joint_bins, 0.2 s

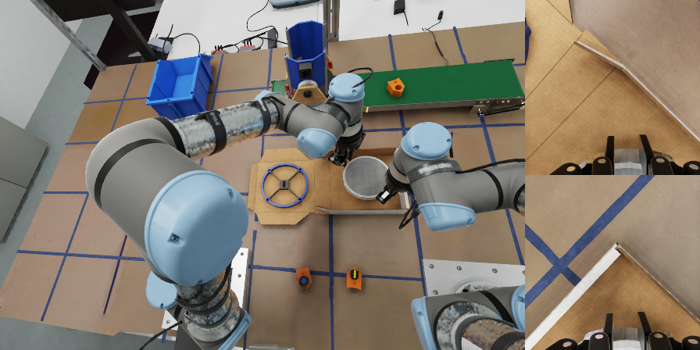R joints 103 -100 142 -136 -90 147, 296 -171 65, 4 4 -100, -73 69 0, 24. L joints -122 -114 -105 -53 87 282, 407 -55 66, -5 -3 -100, 73 -68 -1, 25. Camera -2 2 859, 40 24 -89, 9 -97 -22

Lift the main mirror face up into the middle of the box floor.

128 132 130 122 128 128 70 128 126 126 132 128 128 71
